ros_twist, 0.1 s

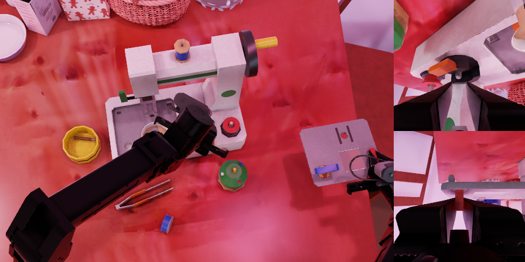R 287 -417 170, 85 14 -51, -16 99 0, 8. L 384 -64 99, 54 -33 -78, 52 85 0, 20. Camera -13 -43 1106, 36 -1 -93, -3 -100 0

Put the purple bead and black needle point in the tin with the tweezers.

right_twist: {linear: {x: 0.000, y: 0.000, z: 0.000}, angular: {x: 0.00, y: 0.00, z: 0.00}}
right_gripper: {position: 0.000}
left_twist: {linear: {x: -0.069, y: 0.072, z: 0.061}, angular: {x: -0.29, y: 0.32, z: 0.71}}
left_gripper: {position: 0.025}
